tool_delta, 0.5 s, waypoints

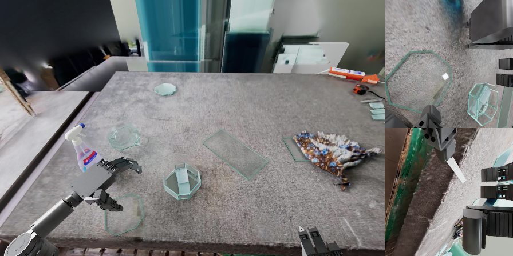R 369 689 143, 18 79 59, -22 62 -75, 60, tips -59 -57 142, -74 -125 141, -50 -143 139, -6 -90 64. L -261 628 334, 35 94 -6, 15 1 99, 123, tips -62 50 146, -92 187 127, -70 213 122, -11 105 32. Base. Camera 730, -1 69 73, 100 1 0

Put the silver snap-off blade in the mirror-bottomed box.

R500507506503500500503i500501500r500500500 L500500500500500500499t501500500i500499500m500500500r500500500 B500500500
